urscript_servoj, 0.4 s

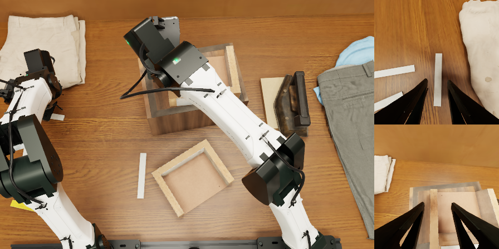R joints 42 129 134 -63 26 31, 452 59 238, 65 -1 -76, 5 -100 5, 53. L joints 17 120 83 -37 -30 -58, 403 460 53, 9 54 -84, 98 -19 -1, 38. Camera 27 23 907, 35 0 -94, -2 -100 -1
servoj([0.7313, 2.2531, 2.3328, -1.0964, 0.4570, 0.5367]) # right
rq_move(111) # right
servoj([0.2983, 2.0968, 1.4571, -0.6467, -0.5167, -1.0070]) # left
rq_move(151) # left

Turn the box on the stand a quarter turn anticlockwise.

servoj([0.7362, 2.2595, 2.3459, -1.1091, 0.4081, 0.5452]) # right
rq_move(109) # right
rq_move(154) # left
